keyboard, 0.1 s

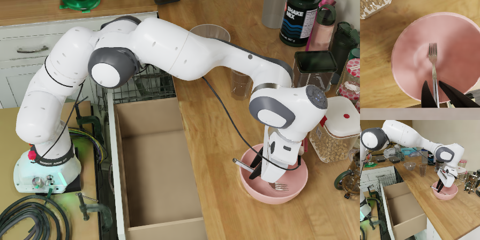R 216 1090 760, -31 95 6, -18 0 -98, 34. Camera 1436, 0 75 66, 100 0 0

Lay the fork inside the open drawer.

-
